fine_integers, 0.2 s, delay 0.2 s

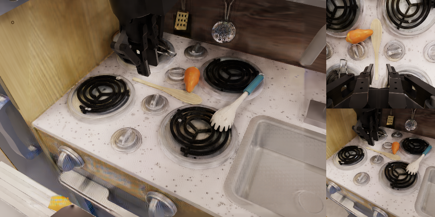R 426 15 73, 8 -6 -99, -100 0 -8, 24. Camera 88 -213 372, 60 35 -72, 48 -88 -3
42597,1546,7280,-22018,22141,-1601,2395

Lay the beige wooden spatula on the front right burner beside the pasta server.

43708,2477,5194,-21996,22156,-1683,2411
